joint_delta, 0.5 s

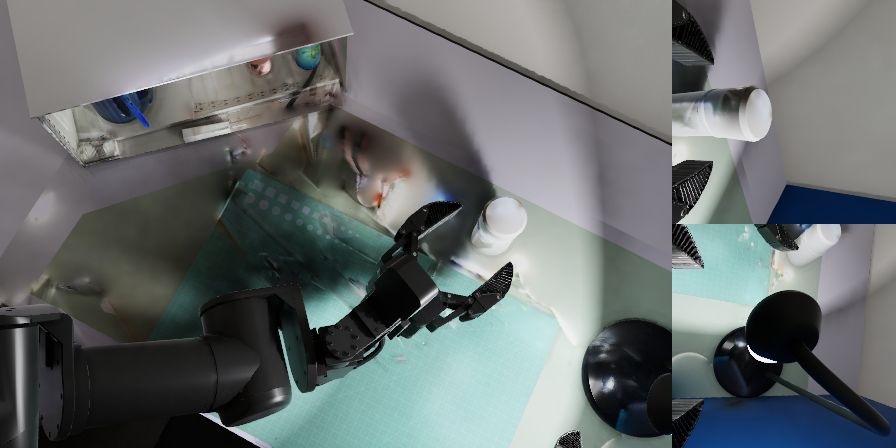R joints 37 -10 -7 -158 -15 82 -4, 260 -243 193, 54 4 -84, 11 -99 3, 105. L joints -9 14 -60 -66 22 -17 26, 427 -36 70, 87 -38 -32, -40 -91 -1, 84. Camera 164 22 941, 22 12 -97, 47 -88 0

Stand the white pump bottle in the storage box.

L462460490580519475486499
